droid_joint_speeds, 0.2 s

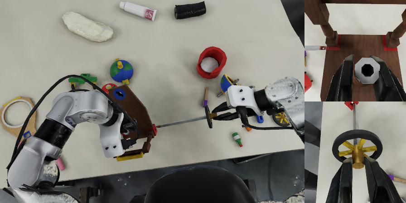R joints -44 -73 24 -5 37 23 79, 256 -143 132, 2 74 -67, 100 -5 -3, 14. L joints -81 62 -61 15 0 -63 -73, 253 90 99, -11 -37 -92, 3 92 -38, 20. Camera 94 49 686, 37 -5 -93, -13 -99 0

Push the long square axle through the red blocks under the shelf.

[-0.14, -0.10, 0.31, -0.03, 0.18, -0.08, -0.20, 1.00, 0.01, 0.02, 0.01, -0.03, 0.01, 0.03, 0.01, 1.00]
